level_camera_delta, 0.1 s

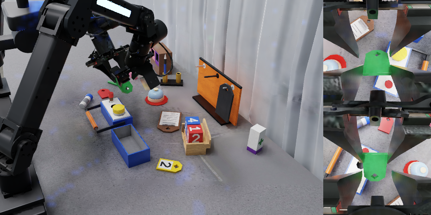R -110 469 926, -31 87 38, 66 -9 74, 54. L -135 466 943, 42 85 -32, -69 7 -72, 44. Camera 611, 0 53 85, 100 0 0

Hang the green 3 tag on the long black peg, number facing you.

R521483490503501492506 L497508480488510502490
